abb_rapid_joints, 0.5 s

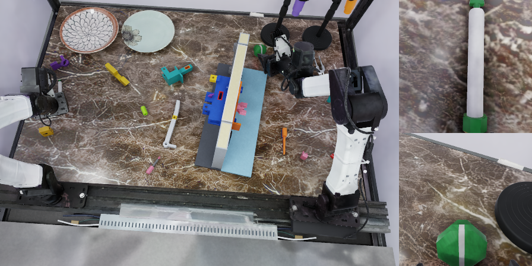R joints 15 126 64 36 -17 -9, 535 -242 49, 79 45 -42, 51 -86 2, 60. L joints 7 82 31 -13 -6 -10, 288 455 18, 43 15 -89, 31 -95 -1, 32. Camera -156 -26 926, 39 1 -92, 6 -100 2
T_ROB_R: MoveAbsJ [15.0,126.0,64.2,36.4,-16.8,-9.4], vmax, fine, tool0;
T_ROB_R: g_MoveTo 59.7;
T_ROB_L: MoveAbsJ [7.4,81.8,31.4,-12.7,-6.0,-10.1], vmax, fine, tool0;
T_ROB_L: g_MoveTo 31.8;

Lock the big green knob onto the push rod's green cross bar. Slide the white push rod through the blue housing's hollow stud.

T_ROB_R: MoveAbsJ [16.0,132.1,70.6,35.6,-16.6,-8.1], vmax, fine, tool0;
T_ROB_R: g_MoveTo 60.4;
T_ROB_L: MoveAbsJ [7.6,82.8,32.2,-11.0,-4.6,-8.5], vmax, fine, tool0;
T_ROB_L: g_MoveTo 31.3;
